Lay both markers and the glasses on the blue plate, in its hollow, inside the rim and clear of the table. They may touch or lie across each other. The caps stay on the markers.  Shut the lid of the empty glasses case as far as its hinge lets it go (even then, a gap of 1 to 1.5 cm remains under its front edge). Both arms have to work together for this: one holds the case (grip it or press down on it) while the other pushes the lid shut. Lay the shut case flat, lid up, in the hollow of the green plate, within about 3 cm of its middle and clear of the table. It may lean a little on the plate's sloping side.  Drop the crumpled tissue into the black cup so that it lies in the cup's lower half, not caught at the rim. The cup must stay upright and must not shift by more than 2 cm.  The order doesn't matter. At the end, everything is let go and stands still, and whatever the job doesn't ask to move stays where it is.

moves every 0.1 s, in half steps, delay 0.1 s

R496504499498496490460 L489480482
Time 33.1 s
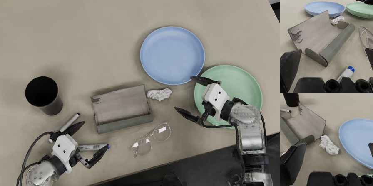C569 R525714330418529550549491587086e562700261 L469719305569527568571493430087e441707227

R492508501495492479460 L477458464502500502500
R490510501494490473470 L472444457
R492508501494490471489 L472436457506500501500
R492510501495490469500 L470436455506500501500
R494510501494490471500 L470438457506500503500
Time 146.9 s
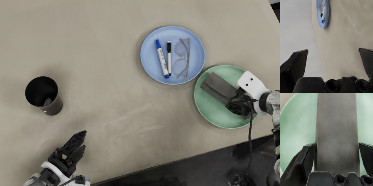C569 R562728331454580539564499577059e571674271 L464711299554533578482595473069e431697220

L500494502
L500494502
L500494502
L498494502
L498496502
hold
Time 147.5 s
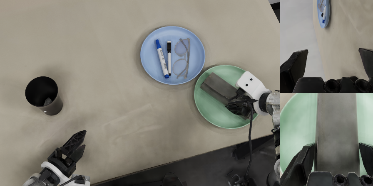C569 R562728331454580539563499577059e571675271 L464710299554532578482595474069e431697220

hold
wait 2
R500502498500500500521
R500500500500500500521
R500500500500500500518
hold
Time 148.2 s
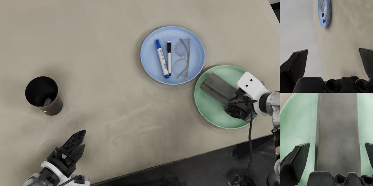C569 R562728330454580538563500577078e571674271 L464710299554531578483595474069e431697220

hold
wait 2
R505452497503500505500
R511408492505500507500
R518388485515502520500
R511402479521500534500
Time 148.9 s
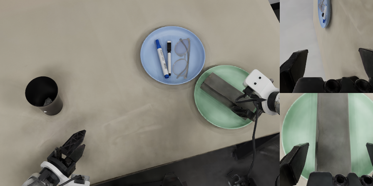C569 R565719329453579540564499577080e574670268 L464710299554531578483595474069e431697220

R506438487518498527500
R498460502512498514500
R493482505507498505500
R499490504
R499492504
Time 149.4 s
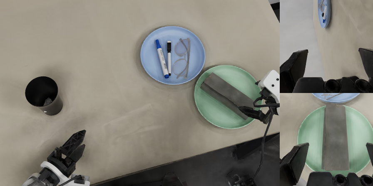C569 R566710326444569545563501578080e577666263 L464710299554531578483595474069e431697220

R502494502
R501494504
R500494502
R502494502
R502494502
R502494502
R502494502
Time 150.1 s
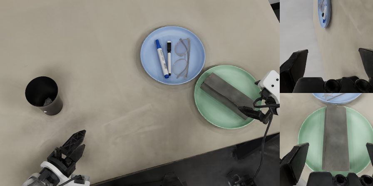C569 R566710326443569545563501578080e577666263 L464710299554531578483595474069e431697220

R502494502
R504494503
R504494503
R502496502
R502496502
R502496502
R502496502
R502496502
R502496502
R502496502
R502498502
R502498500
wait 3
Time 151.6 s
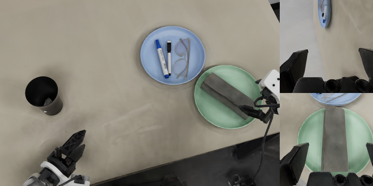C569 R566709327443568546563500577080e577666263 L464710299554531578483595474069e431697220

hold
hold
hold
hold
hold
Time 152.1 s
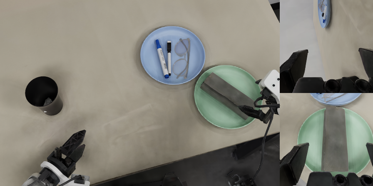C569 R566709327443568546563500577080e577666263 L464710299554531578483595474069e431697220

hold
hold
hold
hold
hold
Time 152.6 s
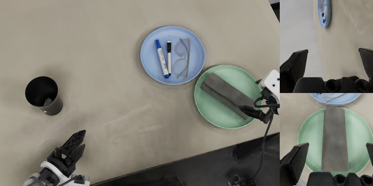C569 R566709327443568546563500577080e577666263 L464710299554531578483595474069e431697220

done
